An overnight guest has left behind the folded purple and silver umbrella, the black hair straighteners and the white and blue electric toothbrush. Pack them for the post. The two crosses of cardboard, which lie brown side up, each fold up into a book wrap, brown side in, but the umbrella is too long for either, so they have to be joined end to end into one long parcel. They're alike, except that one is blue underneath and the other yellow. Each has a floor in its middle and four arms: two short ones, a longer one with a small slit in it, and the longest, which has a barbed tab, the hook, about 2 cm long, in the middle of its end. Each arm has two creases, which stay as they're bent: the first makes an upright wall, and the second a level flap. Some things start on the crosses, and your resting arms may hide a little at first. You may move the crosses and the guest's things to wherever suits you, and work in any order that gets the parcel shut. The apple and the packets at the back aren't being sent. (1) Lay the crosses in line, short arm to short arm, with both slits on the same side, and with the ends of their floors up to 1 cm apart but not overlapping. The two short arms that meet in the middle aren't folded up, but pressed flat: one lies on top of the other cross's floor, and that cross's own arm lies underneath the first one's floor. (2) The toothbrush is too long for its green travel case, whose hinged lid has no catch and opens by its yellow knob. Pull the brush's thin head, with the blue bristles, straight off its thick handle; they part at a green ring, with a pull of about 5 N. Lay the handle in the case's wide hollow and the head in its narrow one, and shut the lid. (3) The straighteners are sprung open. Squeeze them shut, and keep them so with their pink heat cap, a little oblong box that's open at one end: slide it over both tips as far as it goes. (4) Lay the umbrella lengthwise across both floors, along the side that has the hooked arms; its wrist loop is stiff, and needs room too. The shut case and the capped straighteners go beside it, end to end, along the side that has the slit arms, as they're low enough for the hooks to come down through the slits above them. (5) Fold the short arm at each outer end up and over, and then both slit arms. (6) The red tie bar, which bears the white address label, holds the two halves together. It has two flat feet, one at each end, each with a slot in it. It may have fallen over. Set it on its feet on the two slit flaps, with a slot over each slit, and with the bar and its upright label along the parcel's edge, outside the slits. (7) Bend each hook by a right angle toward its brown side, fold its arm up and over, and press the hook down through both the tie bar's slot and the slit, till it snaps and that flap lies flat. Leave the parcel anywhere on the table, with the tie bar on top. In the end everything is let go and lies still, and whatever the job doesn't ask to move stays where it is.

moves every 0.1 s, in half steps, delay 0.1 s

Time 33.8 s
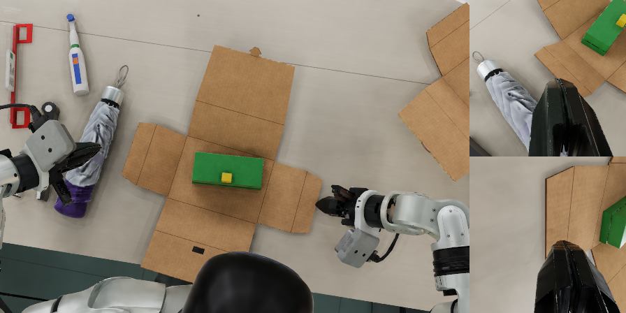C578 R534726280437576518427435519000e575685235 L449701298568558545555501416000e421672233

R494490502
R494490502
R496494501
R496494501
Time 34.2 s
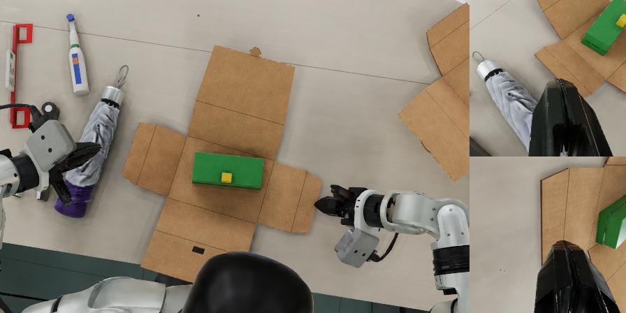C578 R534725280436575517427434519000e575684235 L449701298568558545555501416000e421672233

R498496501
hold
hold
hold
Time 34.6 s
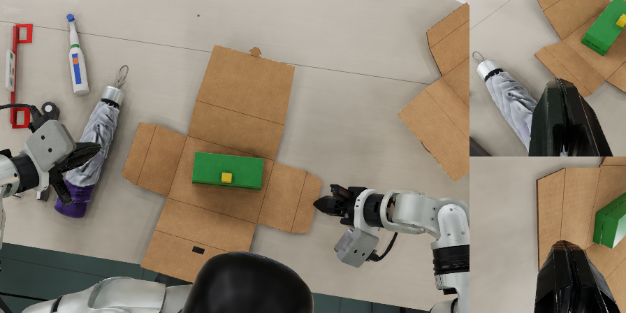C578 R533724280435574517428433518000e576684235 L449701298568558545555501416000e421672233

R518496503504516505514 L511506501497502499528
R535490505506530511506 L523512501497506499528
R547484510507540515500 L532518502495510497540
R547480516509542516500 L537518503496510495532
R547478514509542516506 L547522501494514494540
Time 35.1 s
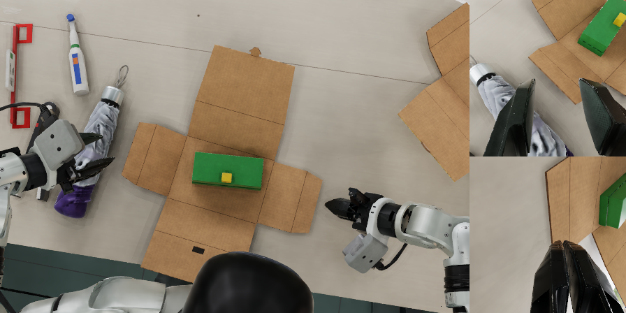C578 R539724280435570529436429529003e577684228 L452703298570559542552499415043e421673235

R547478514510542518506 L555528501493516492526
R543478515509538516505 L569532498492522494512
R538480513508534512500 L577534496490524495500
R535482511508530510500 L582536492491528497500
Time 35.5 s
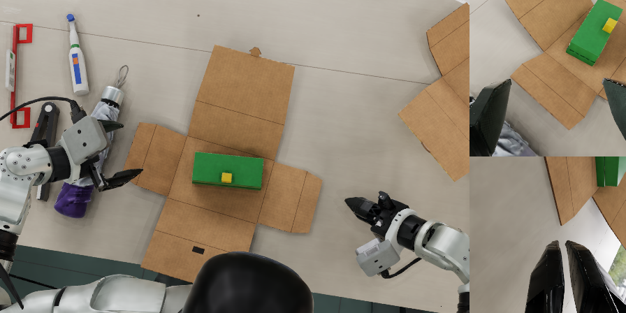C578 R547721281438563547452422540008e578683220 L462707299575558532543495410076e421673241

R535482510506530513500 L583534489491530499500
R537484511506532513500 L582534486491530503500
R535486510506530511500 L569530486491526505500
R539484510506534513506 L567530480493528511500
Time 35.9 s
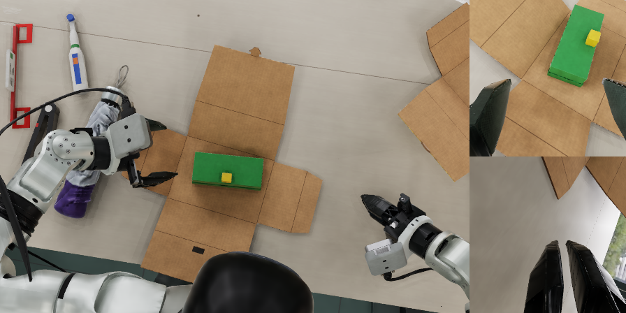C578 R553719282444557559465418546008e578682215 L477711298579559516525494403076e423671252

R546482510509538514506 L568532477494530515500
R554480510507542515506 L561536474497532524500
R554478510509542514500 L548548472497532530500
R554478512509544516500 L534544476504530537500
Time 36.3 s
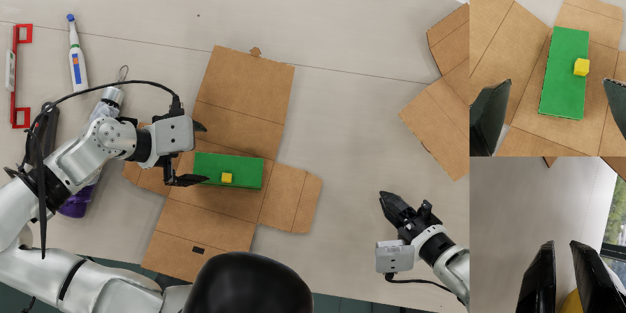C578 R561718283454551572483415549015e578681209 L490713297577563503506497400076e427673263

R554478510509544516500 L530534484508530535500
R556478511507544515505 L513526487507518527500
R556478509507544515505 L500518494503508516500
R558478508507544515505e488510477 L493510498500502506500
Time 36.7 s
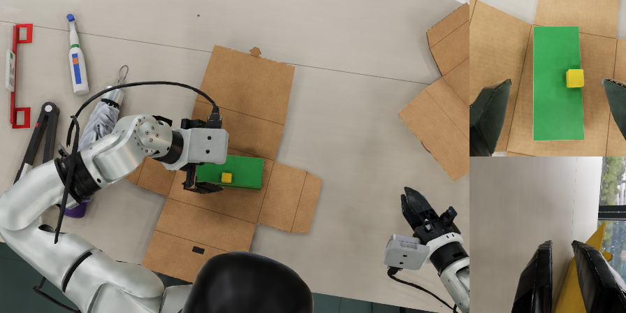C578 R569715284469544584504412548019e577680204 L496718294566575494491501400076e432678270

R557480506507544515500e488514477 L498500501
R553482508507542515500
R547486503506536511500
R539488502503530509500
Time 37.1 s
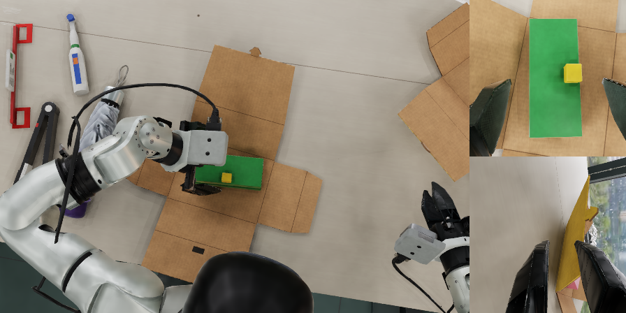C578 R578712286488539591524412541022e575682201 L495719294565576493490500400076e432678270

R525492500502518506500
R521494499501514504506
R518498498501514504506
R520496498501516504500
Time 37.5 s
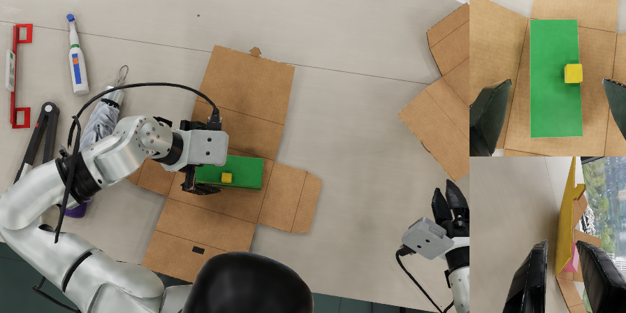C578 R582711286497537593532412536026e574683200 L495718294565576494490500401076e432678270

R520496498502516506500
R522496497501516504500
R520496498501514504500
R514498498501510502500
